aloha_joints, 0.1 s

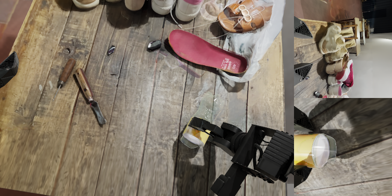R joints 73 -97 -44 -140 35 2 39, 325 -158 29, 32 38 -87, 30 83 47, 65. L joints 35 19 51 -158 47 53 -21, 369 326 211, 92 -26 -29, -27 -96 1, 53. Camera 153 28 710, 33 -4 -94, 15 -98 9
[0.610, 0.324, 0.899, -2.756, 0.821, 0.932, -0.360, 0.49, 1.281, -1.694, -0.763, -2.451, 0.615, 0.027, 0.680, 0.61]

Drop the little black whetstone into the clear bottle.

[0.599, 0.335, 0.884, -2.756, 0.824, 0.943, -0.343, 0.48, 1.245, -1.664, -0.788, -2.480, 0.581, 0.006, 0.731, 0.56]
